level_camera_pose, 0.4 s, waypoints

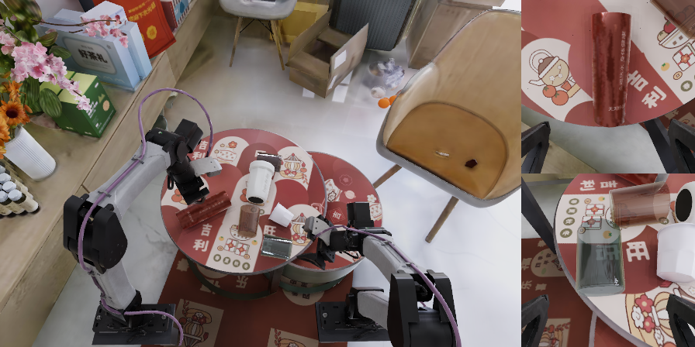R 143 882 323, -80 57 17, 24 4 97, 90. L -186 800 457, 11 99 7, 52 0 -85, 90. Camera 975, 1 84 54, 100 -2 0
R536720331420557517524504597090 L454700364511599507552500415090

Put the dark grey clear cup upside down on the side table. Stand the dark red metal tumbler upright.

R533720330416552515518501598090 L455699364511599506549499413090
